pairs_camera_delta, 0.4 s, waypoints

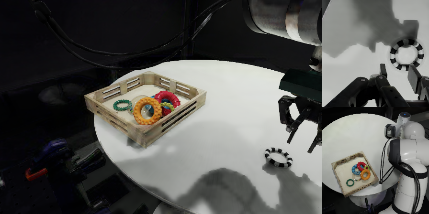R 308 78 420, 0 84 54, -68 -39 62, 36. Camera 359, 1 -84 -53

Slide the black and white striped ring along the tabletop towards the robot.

position x=-2 y=+29 z=+22 grip=+1
